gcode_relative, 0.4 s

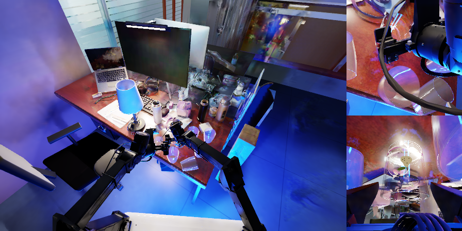R 485 65 75, 62 17 -77, -28 96 -1, 88. L 337 143 192, 61 -46 -64, -20 -88 44, 87. Camera -52 56 846, 69 4 -73, 6 -100 0

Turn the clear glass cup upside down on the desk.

T1 G91 G1 X5.1 Y1.3 Z-6.0
